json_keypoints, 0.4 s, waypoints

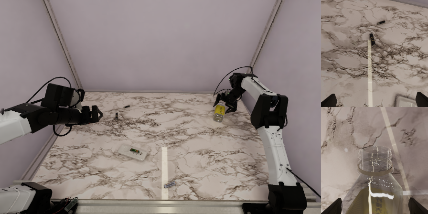R 549 -372 32, 17 28 -94, -35 -88 -33, 81. L 311 304 178, 70 -20 -68, -3 -97 26, 94. Camera -160 8 636, 76 -1 -65, 0 -100 2
{"right": {"points": [527.8, -406.1, 145.5, 566.3, -327.6, 49.0, 531.0, -416.3, 15.7]}, "left": {"points": [226.6, 328.7, 260.1, 309.2, 249.3, 192.7, 312.1, 359.6, 163.2]}}

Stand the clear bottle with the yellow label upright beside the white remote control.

{"right": {"points": [526.3, -406.6, 149.0, 565.9, -328.2, 53.2, 531.0, -415.6, 19.4]}, "left": {"points": [226.6, 328.7, 260.2, 309.2, 249.3, 192.9, 312.2, 359.6, 163.3]}}
